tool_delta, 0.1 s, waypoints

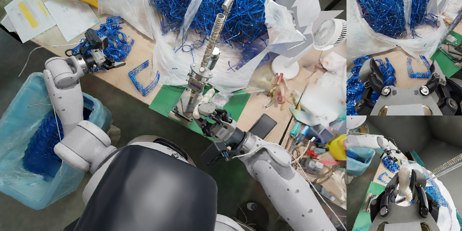R 69 524 118, -81 -8 58, 45 -72 53, 27. L -235 731 428, 79 28 54, 56 -1 -83, 126. Camera 921, 0 98 20, 100 0 0

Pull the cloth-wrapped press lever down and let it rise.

R501533504502497524473
